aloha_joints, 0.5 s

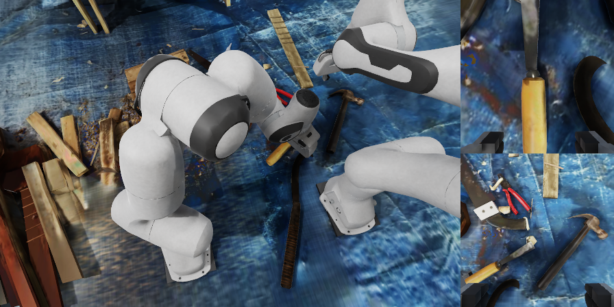R joints 0 -39 1 -158 -1 120 44, 330 -312 316, 1 -2 -100, 2 -100 2, 78. L joints -37 19 -25 -136 17 152 30, 224 -139 102, 0 1 -100, -87 -50 0, 58. Camera -132 171 970, 39 -9 -92, -25 -97 0
[-0.642, 0.332, -0.430, -2.377, 0.289, 2.653, 0.518, 0.74, -0.009, -0.686, 0.015, -2.766, -0.010, 2.090, 0.774, 0.99]

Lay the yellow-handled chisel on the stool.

[-0.651, 0.378, -0.412, -2.338, 0.318, 2.663, 0.492, 0.76, -0.009, -0.686, 0.015, -2.766, -0.010, 2.090, 0.774, 1.00]
